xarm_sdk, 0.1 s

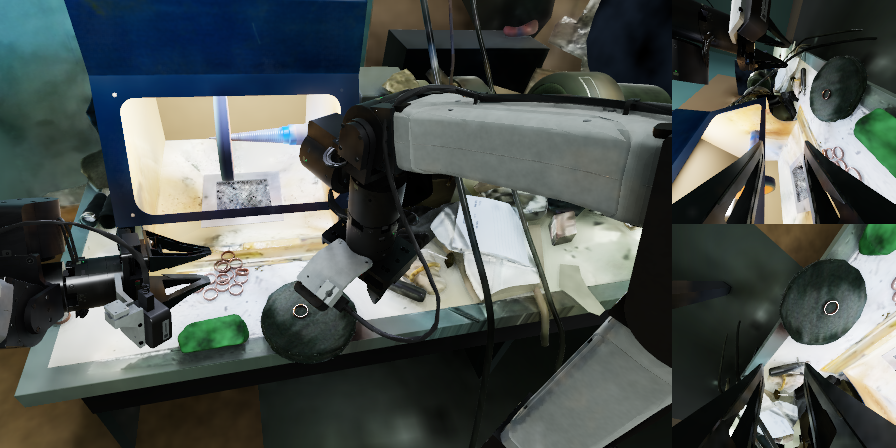R 241 -126 129, 5 -7 -100, 78 62 0, 44. L 280 88 144, 28 -94 -19, -27 11 -96, 42. Camera -84 3 549, 72 -18 -67, -16 -98 9
right.set_servo_cartesian([241.3, -125.7, 128.7, -179.8, 4.9, 128.6])
right.set_gripper_position(378)
left.set_servo_cartesian([279.9, 88.2, 143.7, -101.2, -13.0, -160.6])
left.set_gripper_position(361)

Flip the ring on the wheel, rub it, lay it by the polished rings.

right.set_servo_cartesian([269.7, -80.3, 101.8, -179.4, 9.1, 139.0])
right.set_gripper_position(385)
left.set_servo_cartesian([267.7, 102.9, 148.1, -91.9, -4.7, -172.3])
left.set_gripper_position(368)
